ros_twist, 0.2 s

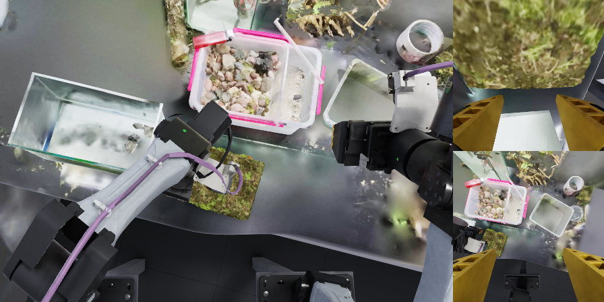R 272 -270 313, 49 1 -87, 2 -100 0, 93. L 256 26 33, -2 2 -100, -95 31 3, 75. Camera 134 -9 863, 20 -6 -98, -1 -100 6

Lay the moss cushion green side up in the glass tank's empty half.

right_twist: {linear: {x: 0.000, y: 0.000, z: 0.000}, angular: {x: 0.00, y: 0.00, z: 0.00}}
right_gripper: {position: 0.093}
left_twist: {linear: {x: -0.067, y: -0.061, z: -0.010}, angular: {x: 0.00, y: -0.01, z: 0.65}}
left_gripper: {position: 0.076}
